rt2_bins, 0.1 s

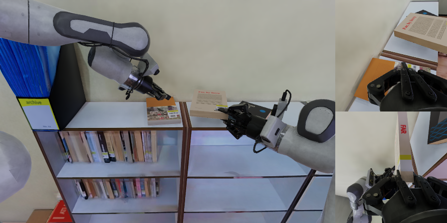R 439 -215 373, 77 63 -5, -3 -4 -100, 28. L 577 -18 375, 35 -72 -60, -93 -35 -12, 0. Camera -135 0 715, 87 -2 -50, -2 -100 1

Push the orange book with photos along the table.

0 128 117 129 128 128 127 255 123 120 125 130 130 125 255
